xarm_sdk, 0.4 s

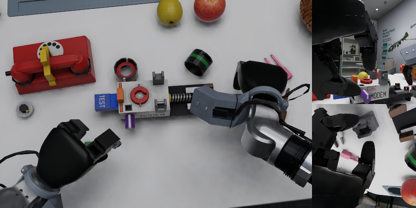R 319 -164 43, 0 3 -100, 100 -7 0, 36, tips 4 61 129, 2 104 123, -41 42 60. L 219 99 107, 43 -55 -72, -27 68 -68, 29, tips 5 -65 119, 1 -108 125, -40 -49 61. Camera 54 30 776, 34 -3 -94, -8 -100 0
right.set_servo_cartesian([318.7, -164.3, 42.8, -179.8, -1.6, 86.1])
right.set_gripper_position(318)
right.move_thumb(3.5, 61.1, 128.5)
right.move_index(1.9, 104.5, 123.4)
right.move_middle(-40.9, 41.8, 59.8)
left.set_servo_cartesian([218.8, 98.9, 106.5, -136.5, 8.5, -150.4])
left.set_gripper_position(262)
left.move_thumb(5.0, -64.6, 119.3)
left.move_index(1.3, -107.5, 125.3)
left.move_middle(-39.6, -48.8, 60.6)

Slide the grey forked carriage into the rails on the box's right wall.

right.set_servo_cartesian([318.8, -163.3, 31.5, -179.8, -1.7, 86.3])
right.set_gripper_position(375)
right.move_index(2.1, 103.6, 123.2)
left.set_gripper_position(314)
left.move_thumb(5.1, -64.7, 119.3)
left.move_index(1.4, -107.3, 125.3)
